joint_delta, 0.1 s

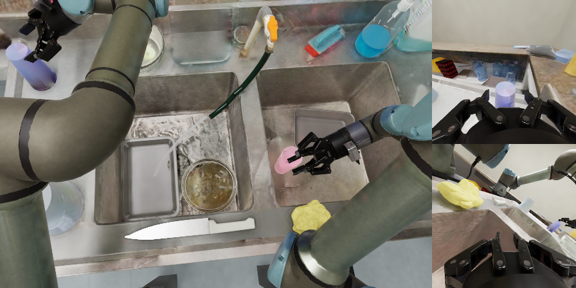R joints 48 -55 115 -82 -61 -24, 365 -226 302, -28 91 -32, 73 41 55, 37. L joints 81 -41 58 -69 -36 47, 722 493 449, -23 86 -46, 97 26 0, 88. Camera 163 59 1175, 31 -7 -95, -10 -99 4

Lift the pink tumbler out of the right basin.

R538498485367442499499
